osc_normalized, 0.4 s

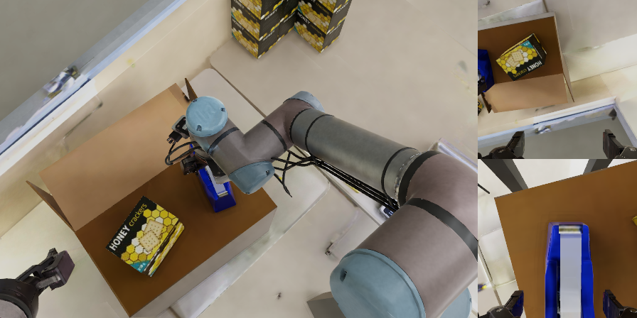R 494 -43 469, 1 0 -100, 14 99 0, 88. L 375 317 859, 51 -3 -86, 5 100 0, 88. Camera 167 73 1574, 27 -15 -95, -49 -87 0

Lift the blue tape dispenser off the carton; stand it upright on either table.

[-0.003, 0.006, -0.055, 0.000, 0.000, 0.000, -1.00, 0.000, 0.000, 0.000, 0.000, 0.000, 0.000, -1.00]
